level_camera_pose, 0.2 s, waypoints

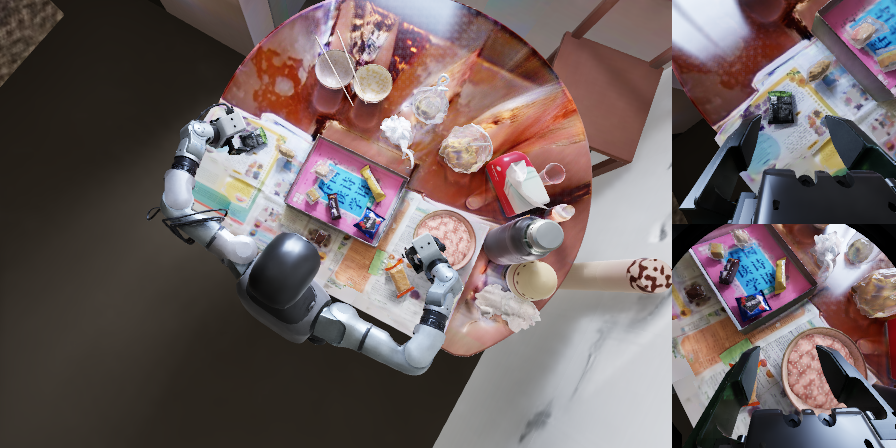R 221 1176 92, -26 76 59, 87 -8 49, 63. L -266 1195 393, 50 84 22, 37 3 -93, 72. Camera 1320, 0 99 12, 100 0 0
R555794273474576559587492549063 L433799348550584522537503407072

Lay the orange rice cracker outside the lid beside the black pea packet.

R555796270472575559587494549063
